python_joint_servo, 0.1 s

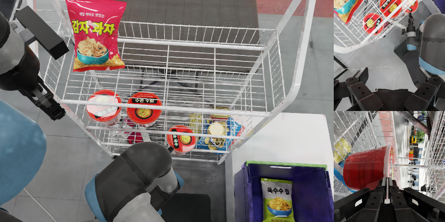R joints -133 13 89 -206 -163 -16, 383 11 -347, 75 -60 -29, 23 -18 96, 3. L joints -203 -116 116 -88 -89 18, 328 260 312, -2 3 -100, -66 -75 -1, 85. Camera 149 7 756, 36 3 -93, 7 -100 0
right.servo_j([-2.325, 0.225, 1.546, -3.597, -2.843, -0.271])
right.gripper.move(0.003)
left.servo_j([-3.549, -2.028, 2.019, -1.537, -1.551, 0.310])
left.gripper.move(0.085)

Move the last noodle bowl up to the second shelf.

right.servo_j([-2.263, 0.022, 1.674, -2.948, -2.857, 0.371])
right.gripper.move(0.000)
